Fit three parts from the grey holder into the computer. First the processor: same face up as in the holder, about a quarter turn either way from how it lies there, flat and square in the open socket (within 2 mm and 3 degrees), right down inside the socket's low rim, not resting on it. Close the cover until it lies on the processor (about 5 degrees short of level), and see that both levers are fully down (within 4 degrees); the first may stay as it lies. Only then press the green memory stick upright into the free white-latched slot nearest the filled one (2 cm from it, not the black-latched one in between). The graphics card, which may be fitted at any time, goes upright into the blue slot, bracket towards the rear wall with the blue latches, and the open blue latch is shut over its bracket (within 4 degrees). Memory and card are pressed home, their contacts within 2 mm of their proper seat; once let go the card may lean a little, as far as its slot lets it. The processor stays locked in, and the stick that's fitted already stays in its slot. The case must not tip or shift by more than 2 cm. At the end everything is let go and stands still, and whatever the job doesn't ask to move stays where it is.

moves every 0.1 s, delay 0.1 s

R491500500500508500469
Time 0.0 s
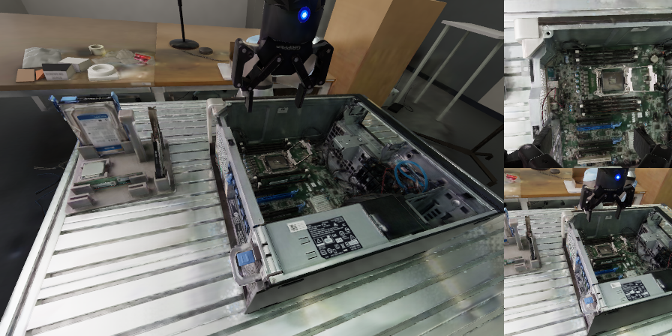C546 R517548327504600507598495521087

R483500500500515500469
R468500500500528500470
R461499499500534500486
R452499499500541500500
R451499499500542500500
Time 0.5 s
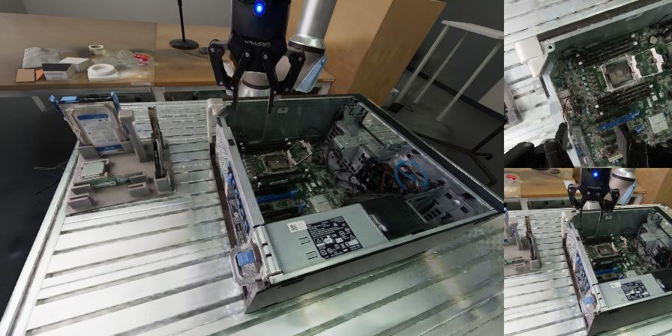C546 R505548327506600506599495487057

R450499499500543500500
R451499499500543500500
R450499499500543500500
R450499499500543500500
R450499499499542500500
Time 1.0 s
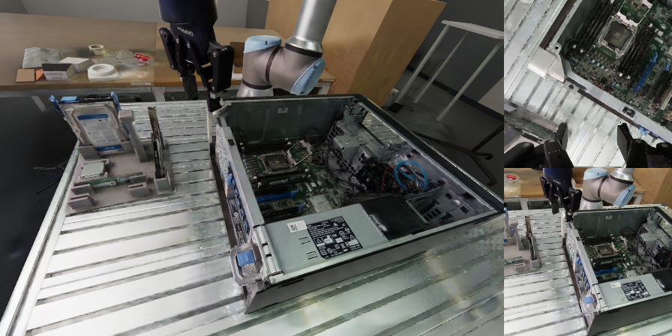C546 R483548327508600501569495428057

R450499499499542500500
R450499499500542501500
R450499499502543501500
R450499499502543501500
R449499500502543501500
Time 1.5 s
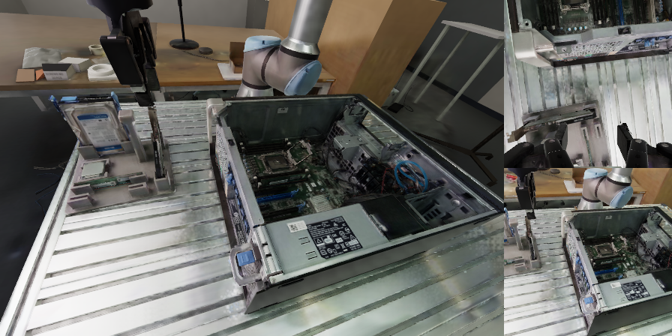C546 R461547327506600497509496400057

R449499499502543501500
R449500500503543501500
R450500500502543501500
R451501500502542501500
R455505500502542501500
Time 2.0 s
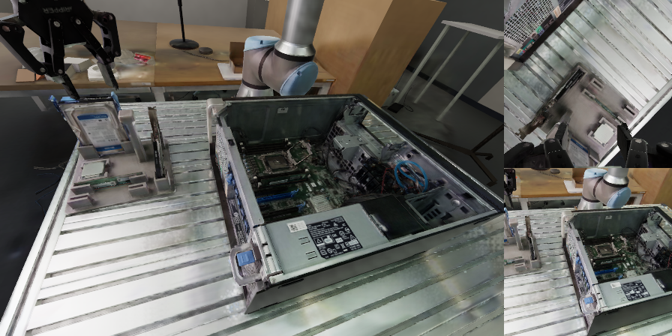C546 R436547327502600497439499421057

R458509500503543501500
R464517501502538501500
R467522501502532501500
R474535502501517500500
R479544502501508500500
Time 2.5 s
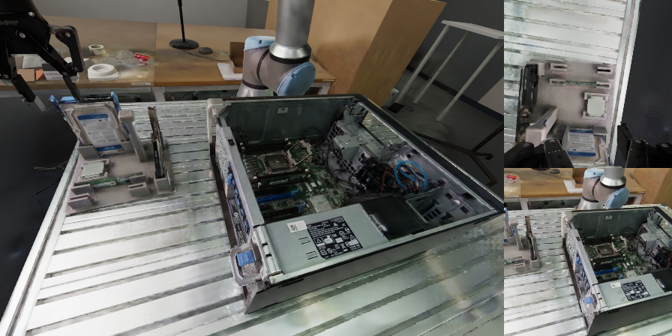C546 R421554327500600500408500461057

R488551503
R494553503
R498546503
R499539502
R500521501
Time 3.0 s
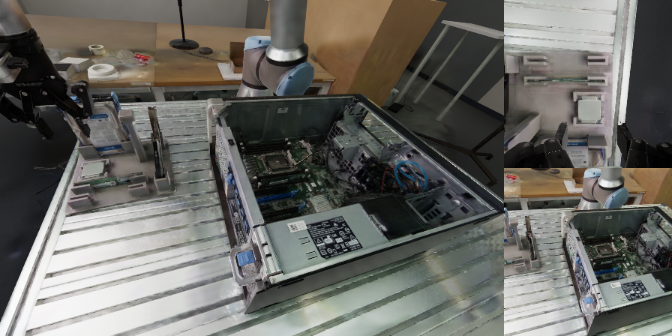C546 R417576328500600500407500464057

R500510501
hold
hold
R500512501
R500524500
R501534500
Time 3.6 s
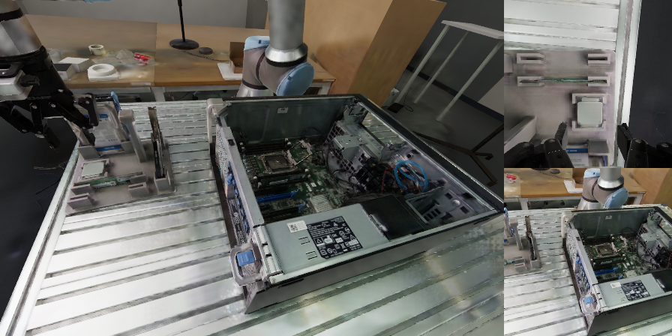C546 R417581328500600500407500464057

R501535499500501500500
R501529500
R500522499
R500516500
R500515500
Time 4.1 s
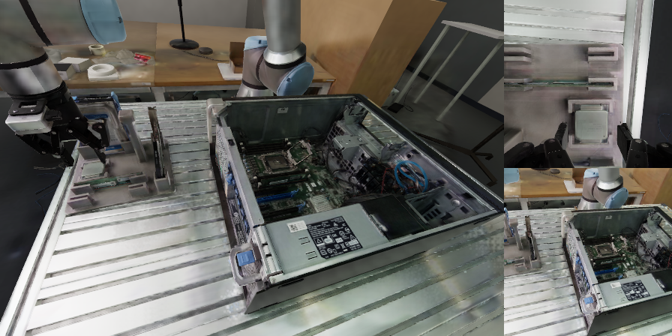C546 R417594328500600500406500465057

R501515500
R500515500
R501511500
R500505500
hold
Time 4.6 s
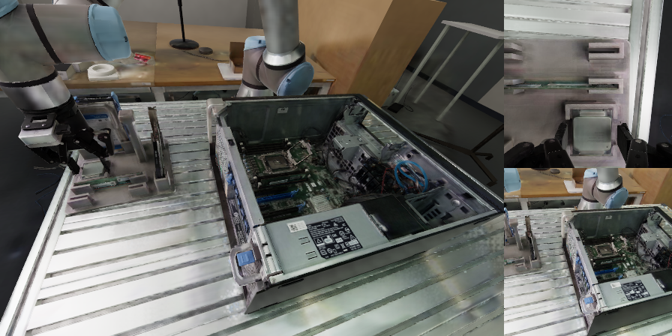C546 R417599328500600500406500465057

hold
hold
R500500500500500500460
R500500500500500500460
R500500500500500500460
R500500500500500500460
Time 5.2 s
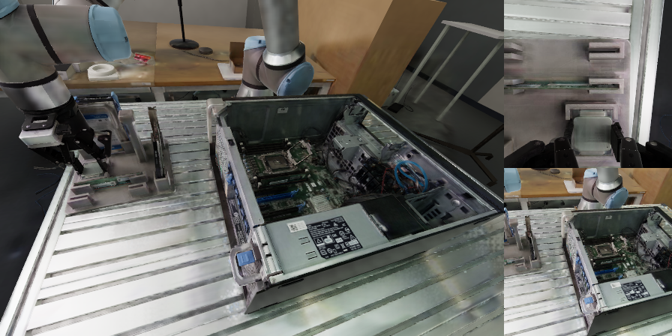C546 R417599328500600500406500465042

R500500500500500500460
R500500500500500500460
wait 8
R500490500
R500480500
R500462500
